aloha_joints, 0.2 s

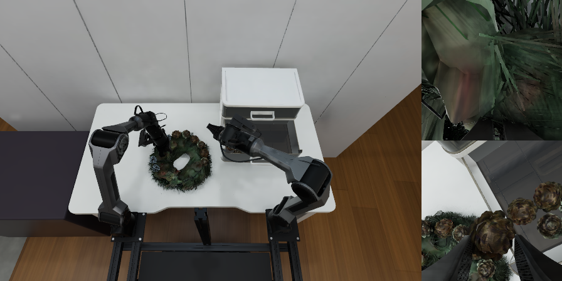R joints 48 87 -67 -28 58 96, 284 -99 235, 48 1 -87, -48 -83 -27, 36. L joints -13 120 -72 -21 57 -100, 318 153 51, -22 -33 -92, 96 10 -27, 1. Camera -184 -22 1040, 49 -2 -87, -2 -100 1
[-0.235, 2.087, -1.255, -0.366, 0.986, -1.752, 0.01, 0.838, 1.510, -1.163, -0.493, 1.015, 1.677, 0.37]

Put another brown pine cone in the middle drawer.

[-0.229, 2.132, -1.217, -0.333, 0.960, -1.747, 0.03, 0.717, 1.479, -1.090, -0.557, 0.905, 1.592, 0.00]
